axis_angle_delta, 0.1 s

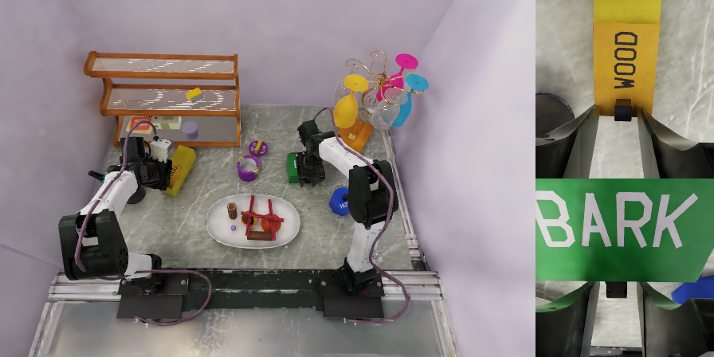R 347 -186 47, 17 1 -99, 9 -100 0, 36. L 321 318 83, 55 -17 -82, -29 -96 0, 37. Camera -156 5 976, 48 -4 -87, 0 -100 5

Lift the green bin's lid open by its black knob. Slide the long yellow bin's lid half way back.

right position: 0.0 0.0 0.3; rotation: 0.47 -0.83 -0.31 0.7; gripper: 3.6
left position: -0.1 -0.2 -0.1; rotation: -0.26 0.35 -0.90 1.0; gripper: 3.6
